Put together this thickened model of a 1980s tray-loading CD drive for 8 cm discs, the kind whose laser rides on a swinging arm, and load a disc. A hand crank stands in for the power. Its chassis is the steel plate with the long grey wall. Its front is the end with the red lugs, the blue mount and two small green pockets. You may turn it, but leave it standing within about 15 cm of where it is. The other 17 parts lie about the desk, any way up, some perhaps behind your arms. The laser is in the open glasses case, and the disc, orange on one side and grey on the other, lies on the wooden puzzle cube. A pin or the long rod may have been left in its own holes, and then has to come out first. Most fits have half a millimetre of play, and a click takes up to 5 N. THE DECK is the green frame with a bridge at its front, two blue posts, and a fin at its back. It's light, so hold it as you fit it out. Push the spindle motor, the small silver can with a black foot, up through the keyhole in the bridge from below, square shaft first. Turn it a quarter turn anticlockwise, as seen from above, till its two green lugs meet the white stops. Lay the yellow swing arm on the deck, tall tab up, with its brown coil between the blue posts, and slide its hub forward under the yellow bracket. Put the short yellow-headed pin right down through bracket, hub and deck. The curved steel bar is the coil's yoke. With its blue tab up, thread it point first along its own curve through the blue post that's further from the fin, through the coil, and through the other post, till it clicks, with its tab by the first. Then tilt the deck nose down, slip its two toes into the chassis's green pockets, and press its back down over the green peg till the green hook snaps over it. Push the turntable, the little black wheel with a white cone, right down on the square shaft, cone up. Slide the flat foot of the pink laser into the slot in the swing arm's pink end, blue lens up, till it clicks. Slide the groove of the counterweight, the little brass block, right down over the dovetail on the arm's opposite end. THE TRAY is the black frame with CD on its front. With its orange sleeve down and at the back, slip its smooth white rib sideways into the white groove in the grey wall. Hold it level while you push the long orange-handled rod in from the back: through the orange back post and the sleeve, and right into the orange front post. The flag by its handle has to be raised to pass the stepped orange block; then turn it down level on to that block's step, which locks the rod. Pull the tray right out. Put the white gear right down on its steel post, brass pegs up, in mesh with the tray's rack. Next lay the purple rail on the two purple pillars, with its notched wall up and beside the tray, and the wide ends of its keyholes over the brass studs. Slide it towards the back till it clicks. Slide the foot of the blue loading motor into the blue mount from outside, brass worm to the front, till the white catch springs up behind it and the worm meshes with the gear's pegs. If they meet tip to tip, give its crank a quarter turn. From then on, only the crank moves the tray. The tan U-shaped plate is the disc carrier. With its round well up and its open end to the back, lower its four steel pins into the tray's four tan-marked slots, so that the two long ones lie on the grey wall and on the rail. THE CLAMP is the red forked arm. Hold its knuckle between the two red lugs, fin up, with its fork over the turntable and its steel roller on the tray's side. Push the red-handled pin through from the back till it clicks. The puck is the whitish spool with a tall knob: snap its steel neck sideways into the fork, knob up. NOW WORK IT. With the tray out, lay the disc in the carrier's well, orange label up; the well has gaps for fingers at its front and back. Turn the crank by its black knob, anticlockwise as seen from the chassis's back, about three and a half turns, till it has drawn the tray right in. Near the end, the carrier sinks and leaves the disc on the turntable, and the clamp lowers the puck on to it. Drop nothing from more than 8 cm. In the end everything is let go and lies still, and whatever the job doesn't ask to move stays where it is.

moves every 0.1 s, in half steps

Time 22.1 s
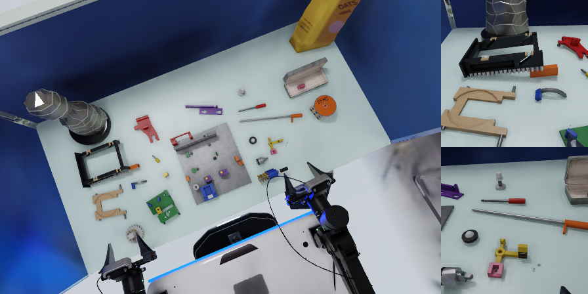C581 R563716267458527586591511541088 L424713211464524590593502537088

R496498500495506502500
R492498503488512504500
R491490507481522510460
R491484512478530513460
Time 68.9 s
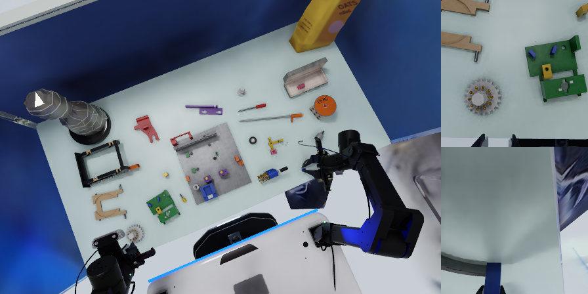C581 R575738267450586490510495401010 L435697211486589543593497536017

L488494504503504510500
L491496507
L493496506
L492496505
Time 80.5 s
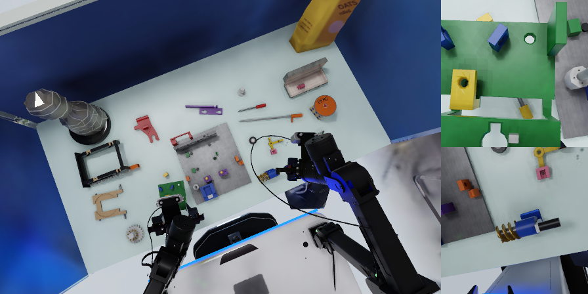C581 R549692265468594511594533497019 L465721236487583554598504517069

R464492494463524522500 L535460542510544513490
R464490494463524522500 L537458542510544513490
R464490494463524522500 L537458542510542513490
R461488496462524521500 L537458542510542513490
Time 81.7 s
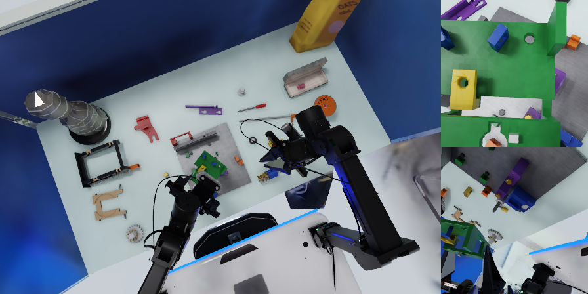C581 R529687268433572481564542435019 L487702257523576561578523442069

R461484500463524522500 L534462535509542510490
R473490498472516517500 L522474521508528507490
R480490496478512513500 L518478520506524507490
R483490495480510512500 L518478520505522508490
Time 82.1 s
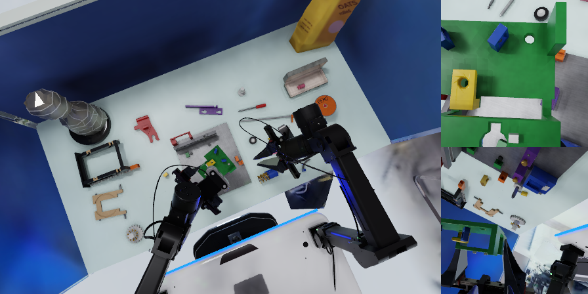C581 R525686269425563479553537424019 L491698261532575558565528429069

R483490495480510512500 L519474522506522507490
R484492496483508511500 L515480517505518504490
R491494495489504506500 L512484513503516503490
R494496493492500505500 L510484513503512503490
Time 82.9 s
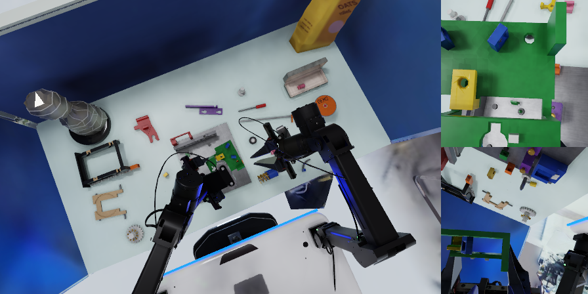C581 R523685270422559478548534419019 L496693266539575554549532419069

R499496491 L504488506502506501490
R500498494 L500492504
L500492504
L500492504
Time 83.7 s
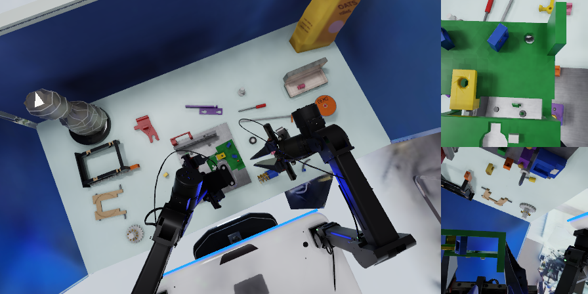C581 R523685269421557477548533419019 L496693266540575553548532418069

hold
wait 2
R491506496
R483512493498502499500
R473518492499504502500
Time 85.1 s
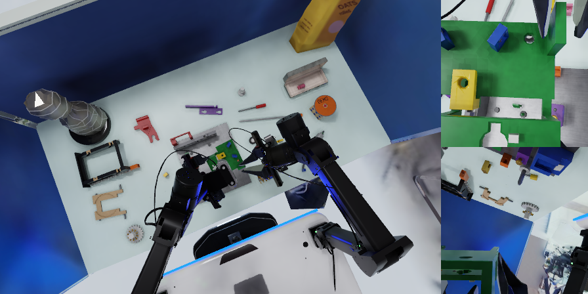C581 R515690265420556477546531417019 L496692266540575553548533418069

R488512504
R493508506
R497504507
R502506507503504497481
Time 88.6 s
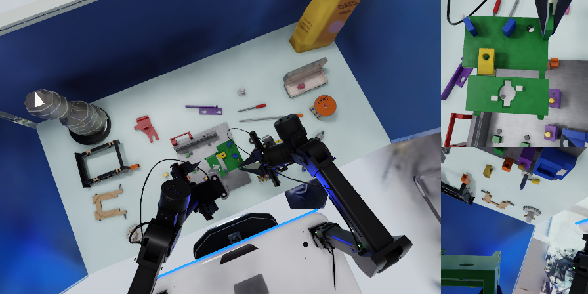C581 R514692266420557479545531416006 L491683260539574555548535419080

hold
hold
L495504492499502491500
L489506485501504486500
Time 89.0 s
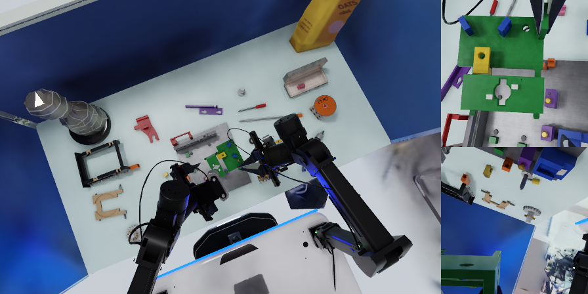C581 R514692266420557479545531416006 L490684259542573554548532419080

L479506477509504476500
L475504471515506467500
R488500487497496501494 L475502471517508462500
R474500473493492502495 L477500472519510462500
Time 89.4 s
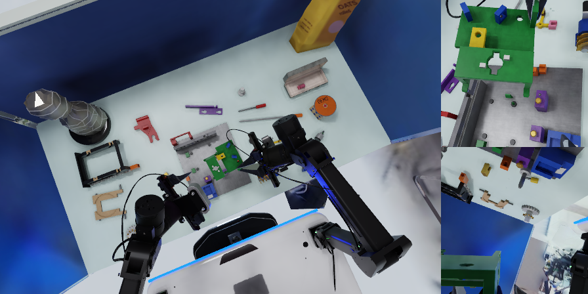C581 R512692264421556477546531417006 L484686253556560557552528419080

R459498456487488501494 L479498472518510464500
R456498453485488500495 L482496476515508467500
R462498459487492501494 L488496482512506475500
R471498469489494502494 L489498483511506478500
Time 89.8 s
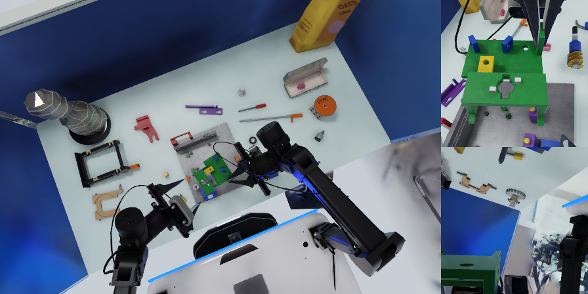C581 R505691256423553466553525419006 L480687248567544559554526420080

R475498475490494503494 L488500482509506478500
R478500479491496501494 L489498483508506480500
R481498482493496502494 L492498486507504483500
R487498489 L495496492504504489500
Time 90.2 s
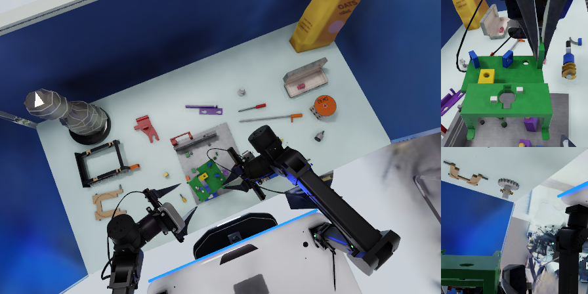C581 R502691252423551461555522420006 L478688245572534560555523420080

R493500495 L495498492504504489500
L494500489505502487500
L492502486503502486500
L492500488505504487500
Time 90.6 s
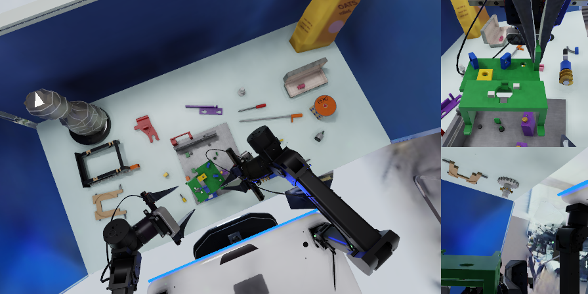C581 R501691251423551461556521420006 L476688244575528560556522420080

L493500491504504489500
L498498495503502493500
hold
hold
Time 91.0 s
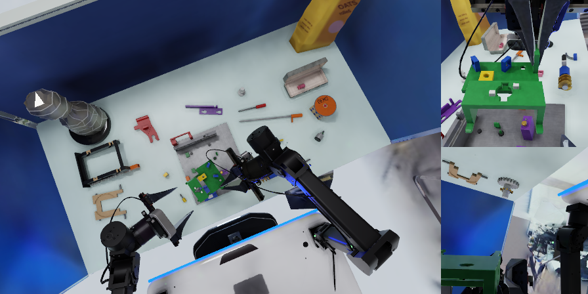C581 R501692251423551461555521419006 L475688243577523560556522420080

hold
hold
hold
hold
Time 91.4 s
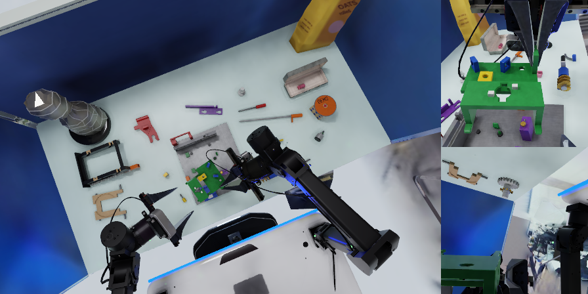C581 R501692251423551461555521419006 L475688243577523559556521420080

hold
L509506505
L516510513501502498500
L524514522
L523512524
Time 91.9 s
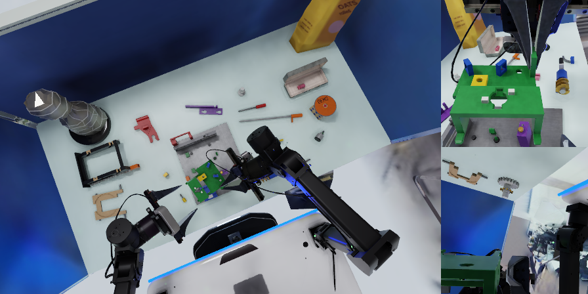C581 R501691251423551461555521419006 L479689245579522558554520419080

L518508520
L514506518
L512506518500498500500
L511504517
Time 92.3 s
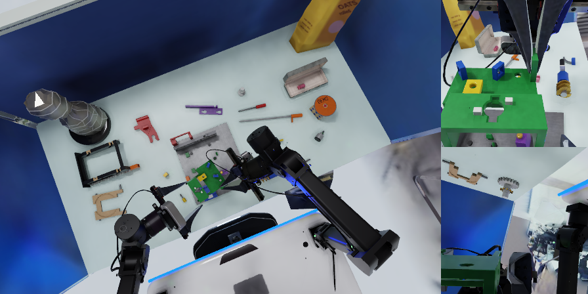C581 R501691251423551461555521419006 L482691247579522558554520418080

L509500514
L509500514
L511502515
L509502514
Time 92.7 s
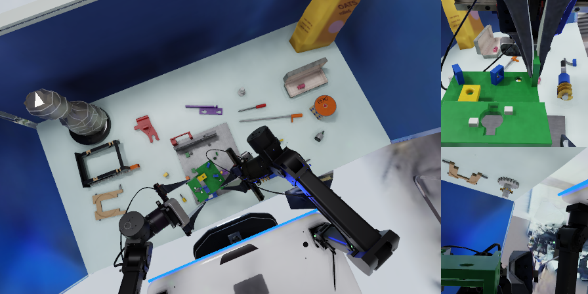C581 R501691251423551461555521419006 L484692248579522558554520418080

L505500510
L501498509
L499496508502498501460
L500498506500498500460
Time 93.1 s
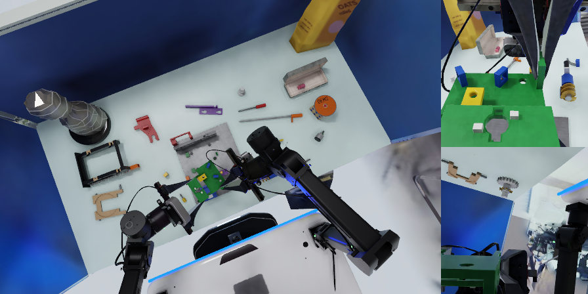C581 R501691251423551460555521419006 L484692250578522559555520419068

L501498503500500500460
L501498503500500500460
L501498503500500500460
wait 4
R499500502500500500514
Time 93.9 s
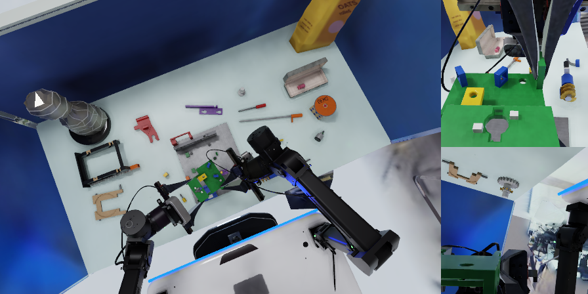C581 R501691251423550461555521419007 L484692250578522558555520419068

R499500502500500500511
R500500500500500500508
hold
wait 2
R507498503
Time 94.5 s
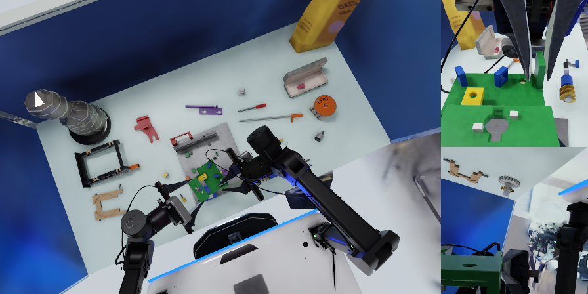C581 R501691251423550461555521419016 L485692250578522558555520419068

R515494506
R525486512
R529482513
R528484511
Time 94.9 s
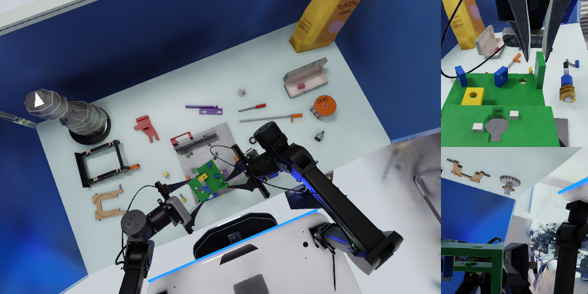C581 R505688254423550461555521419016 L485692250578522558555520419068

R519490505
R516494504
R513494505
R515492506
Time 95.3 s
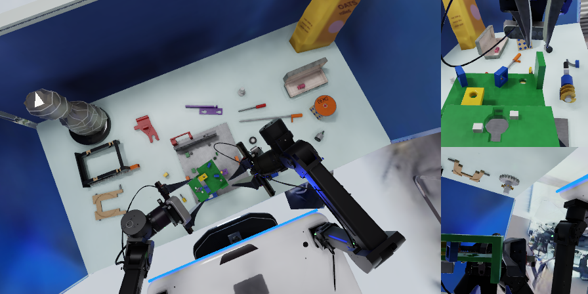C581 R508686255423550461555521419016 L485692250578522558555520419068

R513492505
R513494505
R513494505
R509496504
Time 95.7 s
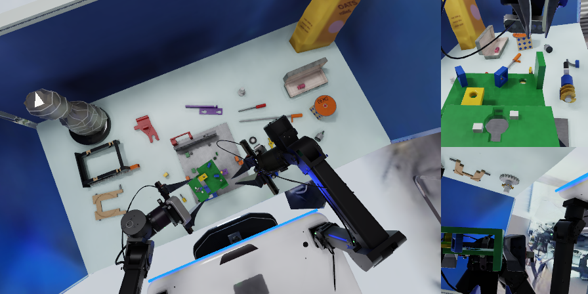C581 R510685256423550461555521419016 L485692250578522558555520419068

R506498502
hold
hold
hold
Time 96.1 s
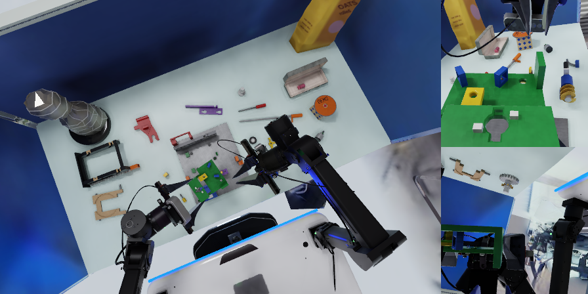C581 R510685256423550461555521419016 L485692250578522558555520419068

hold
hold
hold
hold
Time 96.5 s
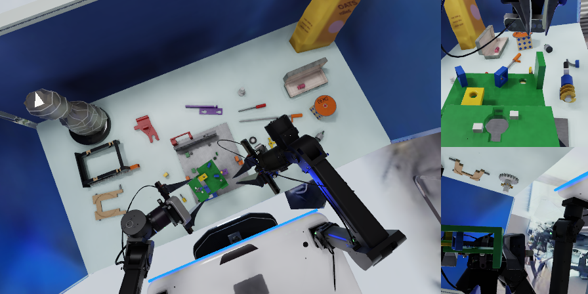C581 R510685256423550460555521419016 L485692250578522558555520419068

R511508504505500491521
R522516509510500485521
R540532518521502474512
R551542522526502465500
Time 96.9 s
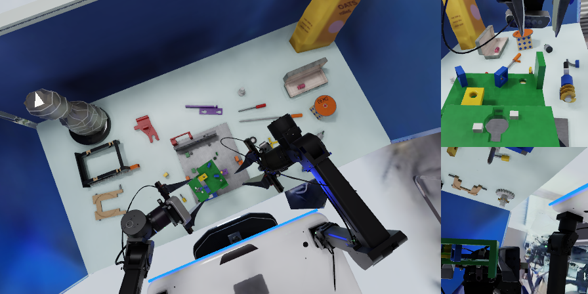C581 R515688258428560465557521421037 L485692250578522558555520419068

R559544525532502463500
R560542523532502461500
R561544524532502461500
R561546524530502460500
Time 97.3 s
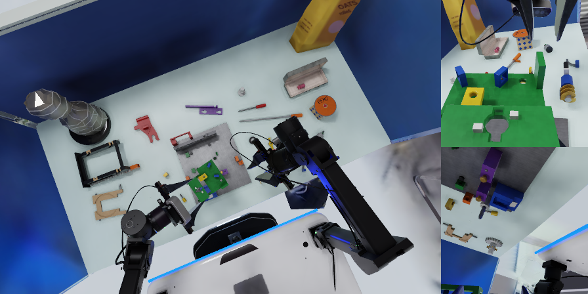C581 R525695262444580478561523424037 L485692250578522558555520419068

R563544527530502460500
R562542528532504461500
R561542530534504462500
R560542532534502462500
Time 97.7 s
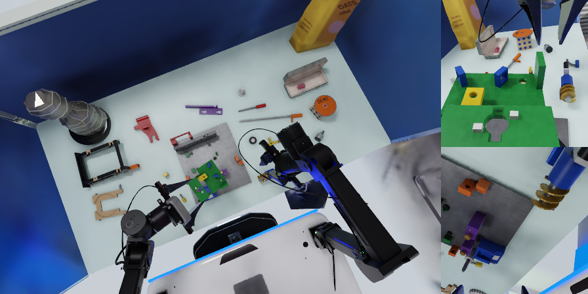C581 R535703266463593494565522427037 L485692250578522558555520419068

R560540532532502463500
R562538533532502461500
R562536533534502462500
R562536533534502462500
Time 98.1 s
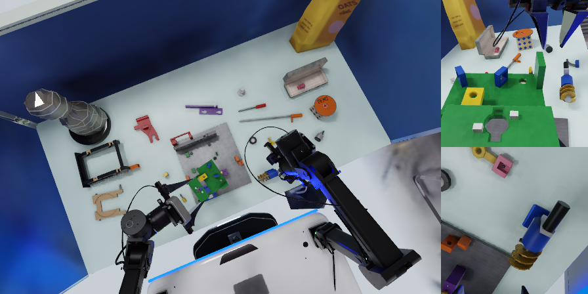C581 R545710270484598511570519431037 L485692250578522558555520419068

R563534535534504462500
R563532535535504460500
R563530535537504461500
R563530537537504461500
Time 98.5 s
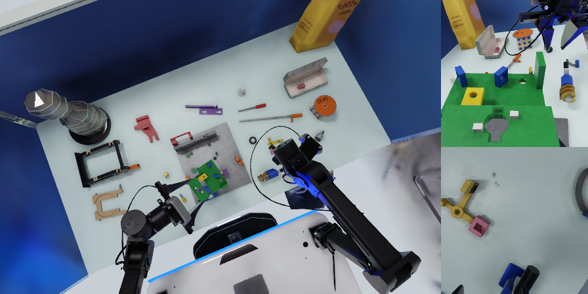C581 R555717273503597526573516433037 L485692250578522558555520419068

R563528537537504461500
R563526537537504461500
R563524537537504461500
R565522538539504461500
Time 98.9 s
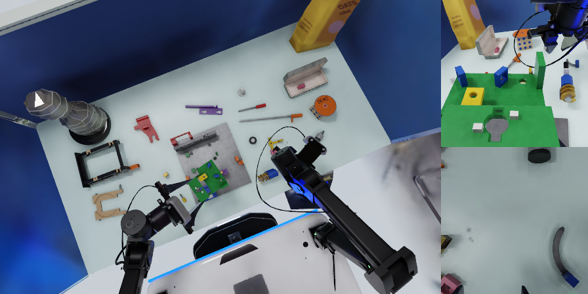C581 R566726278526586544575511435037 L485692250578522558555520419068

R563520537539502461500
R561518537537502461500
R540504529528504472500
R535502525525504475500
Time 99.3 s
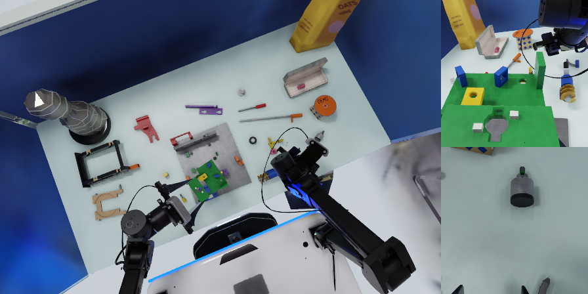C581 R574731282540572557577507437037 L485692250578522558555520419068

R536502523524504477500
R540506518522504476500
R534500518521504480500
R528496515518504481500
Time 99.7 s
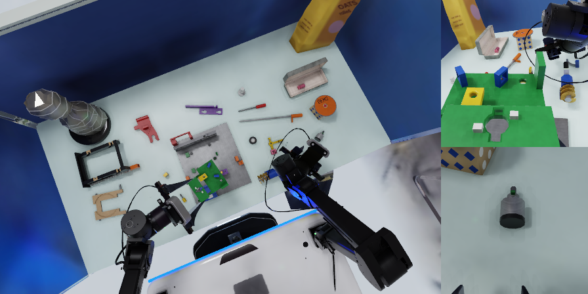C581 R579734285546562563578505438037 L485692250578522558555520419068

R525494514517504483500
R523494511517504485500
R522494509514506486500
R522494509514506486500
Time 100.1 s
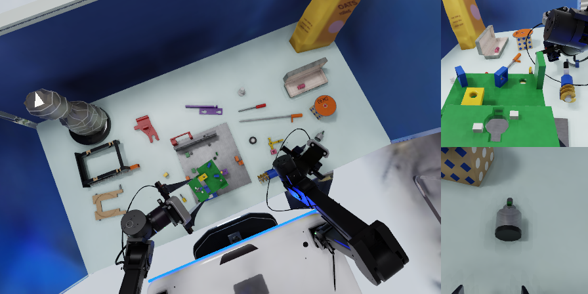C581 R582735286549556566578504438037 L485692250578522558555520419068

R525496508515504484500
R519492505511504487500
R513488505510504491500
R512486502508506495500
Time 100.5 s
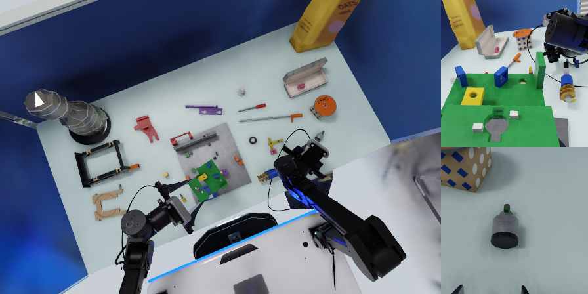C581 R583736287551553568579503438037 L485692250578522558555520419068

R511488500507506494500
R511488500507506494500
R511488500507506494500
R508492501506504496500
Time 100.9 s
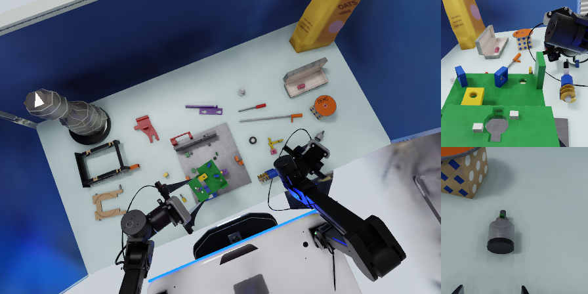C581 R584735287553550568578503437037 L485692250578522558555520419068

R504496500
hold
hold
hold
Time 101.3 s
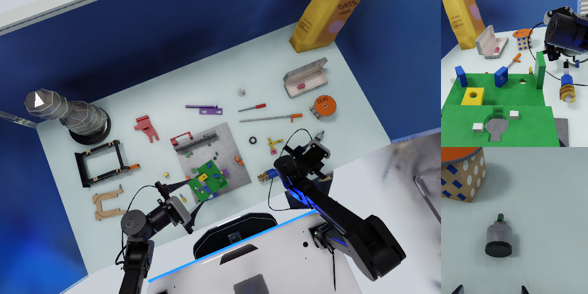C581 R584734287554549568577503437037 L485692250578522558555520419068

hold
R507506509
R513512516497500501500
R518518524
R514520525495496502500
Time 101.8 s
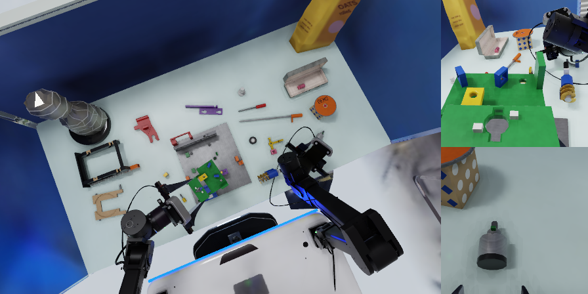C581 R588736290556549567576502435037 L485692250578522558555520419068

R509516521496494500500
R505514519497494501500
R504514517497494501500
R502512516
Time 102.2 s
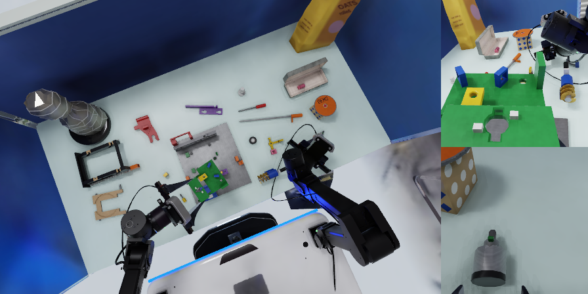C581 R590738293555549567577501436037 L485692250578522558555520419068

R501510513
R501510513
R501510513
R501512513
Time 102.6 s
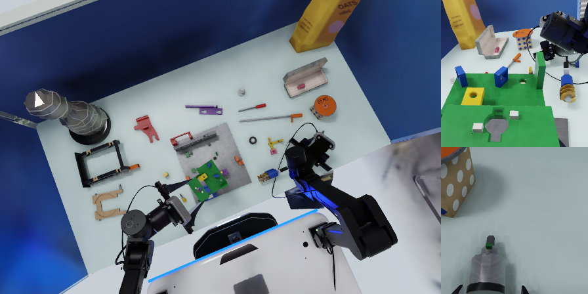C581 R592740295555550567577501436037 L485692250578522558555520419068

R498508510
R495504507
R494502504499496504463
R494502504499498504463
